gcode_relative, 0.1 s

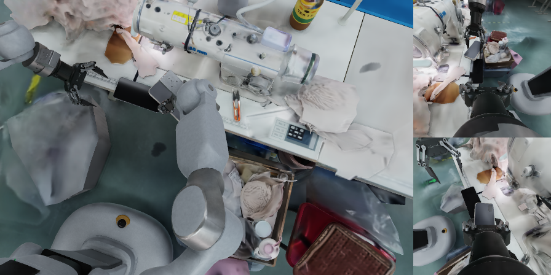R 627 -106 56, 15 38 -91, 92 -39 -1, 77. L 564 95 82, -1 -60 -80, -100 0 1, 96. Camera 381 -317 1211, 14 5 -99, 33 -94 0

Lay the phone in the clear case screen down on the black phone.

T1 G91 G1 X-2.9 Y6.4 Z0.6 A0.0 B0.1 C2.6 S36.7
T2 G91 G1 X-6.5 Y10.5 Z5.1 A0.0 B0.0 C0.0 S96.8
